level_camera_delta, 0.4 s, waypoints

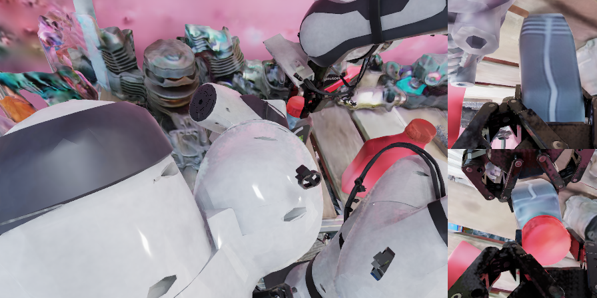R 238 523 564, 0 100 0, -41 0 91, 57. L 214 602 544, 62 66 43, -57 1 82, 64. Camera 698, 8 78 62, 99 -10 0

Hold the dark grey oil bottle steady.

R500498500500500501531 L500500499501500500524
